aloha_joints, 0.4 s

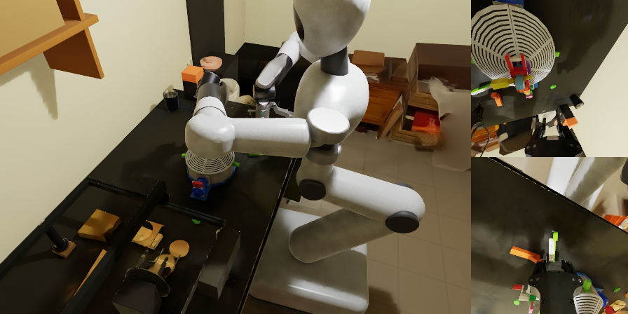R joints 73 57 -100 -126 -32 -34 68, 236 -146 61, -4 8 -100, -33 94 9, 35. L joints -97 19 101 -89 116 -42 15, 475 -99 221, 30 -50 -81, 95 8 30, 29. Camera 44 879 976, 21 -69 -69, -96 -29 0
[-1.698, 0.333, 1.771, -1.547, 2.017, -0.725, 0.264, 0.42, 1.274, 0.987, -1.745, -2.203, -0.559, -0.597, 1.195, 0.51]

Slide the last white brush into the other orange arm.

[-1.698, 0.333, 1.771, -1.547, 2.017, -0.725, 0.264, 0.43, 1.242, 0.976, -1.762, -2.181, -0.616, -0.588, 1.162, 0.50]
